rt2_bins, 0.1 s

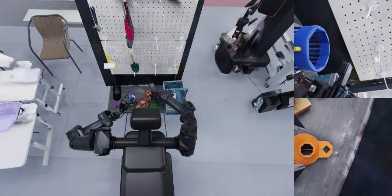R 562 -50 92, 50 24 -83, 43 -90 0, 55. L 456 126 247, 84 -51 -18, -55 -80 -26, 62. Camera -184 -17 1480, 46 1 -89, 0 -100 0

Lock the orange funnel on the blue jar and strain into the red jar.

0 128 128 128 128 128 128 126 128 128 128 128 128 128 205
